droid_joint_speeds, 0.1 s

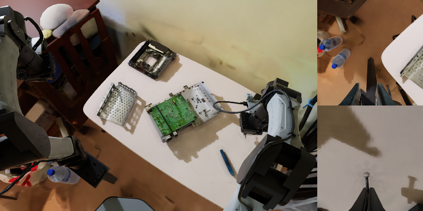R joints 5 131 107 -71 0 -23, 417 -209 38, -10 0 -100, 47 -88 -4, 3. L joints 51 76 77 -81 1 3, 155 431 211, 13 14 -98, 74 -68 0, 18. Camera 34 -71 789, 36 23 -90, 54 -84 0

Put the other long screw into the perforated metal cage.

[0.19, -0.22, -0.16, 0.05, -0.06, 0.07, 1.00, 0.00, 0.00, 0.00, 0.00, 0.00, 0.00, 0.81]
